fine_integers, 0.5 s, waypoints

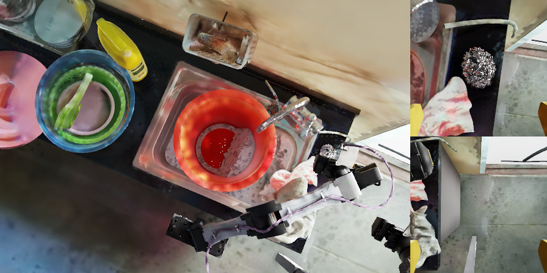R 270 -275 489, 46 -1 -89, 1 -100 1, 93. L 411 -95 308, 46 6 -89, 16 -99 2, 93. Camera 141 263 1675, 13 5 -99, 40 -92 0
27033,-27450,48897,30426,124,7486,9300,41069,-9457,30839,-30191,-2446,-7473,9300

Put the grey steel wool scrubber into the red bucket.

27031,-27449,48898,30427,125,7486,9300,45045,-8856,19398,-29922,-2471,-7462,9300
